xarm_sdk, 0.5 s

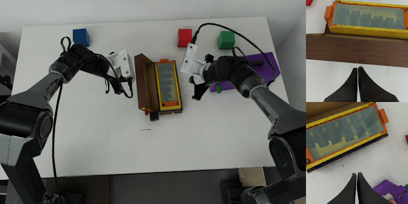R 369 -142 98, 31 26 -91, 91 -37 20, 0. L 395 65 80, 9 -61 -79, -99 -15 0, 0. Camera 0 -1 853, 37 -1 -93, -3 -100 0
right.set_servo_cartesian([369.2, -141.7, 97.6, 167.4, -20.9, 72.1])
right.set_gripper_position(0)
left.set_servo_cartesian([395.1, 65.3, 79.8, -179.8, -38.0, -81.6])
left.set_gripper_position(0)

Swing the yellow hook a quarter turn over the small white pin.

right.set_servo_cartesian([310.3, -153.6, 112.9, 151.1, -24.4, 75.2])
left.set_servo_cartesian([399.6, 31.6, 106.6, -179.1, -38.2, -82.1])
